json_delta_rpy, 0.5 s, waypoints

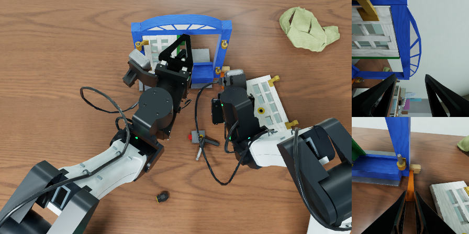R 419 -93 35, 81 9 -58, 12 -99 1, 14. L 422 19 250, 95 -30 1, -1 -1 100, 56. Camera 34 36 901, 34 0 -94, 0 -100 0

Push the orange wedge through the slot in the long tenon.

{"right": {"position": {"x": 5.5, "y": 0.8, "z": 4.8}, "rotation": {"roll": 0.6, "pitch": 4.4, "yaw": -0.1}, "grip": 0.00}, "left": {"position": {"x": 0.4, "y": -0.2, "z": 0.8}, "rotation": {"roll": 0.1, "pitch": -0.3, "yaw": 0.1}}}
